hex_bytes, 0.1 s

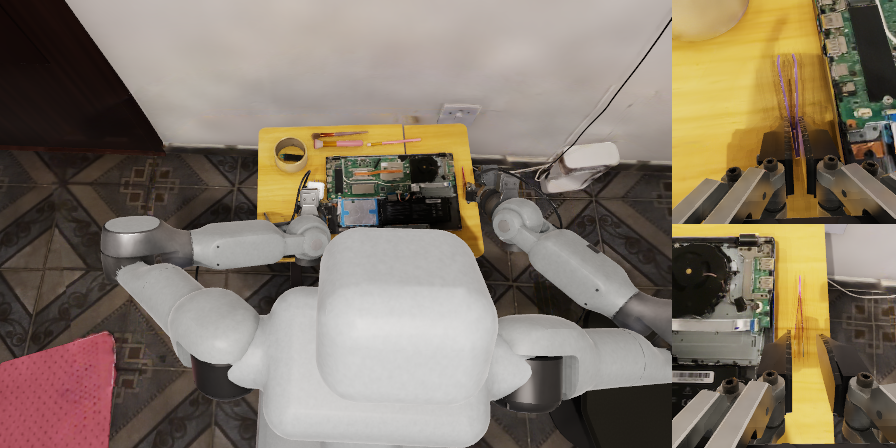R 356 1210 490, -3 82 57, 100 0 5, 20. L -54 1272 474, 2 82 57, 100 0 -3, 5. Camera 1285, 0 95 30, 100 0 0

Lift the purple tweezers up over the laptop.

800800800800800800CD881780F7F57F380E7FBFFF
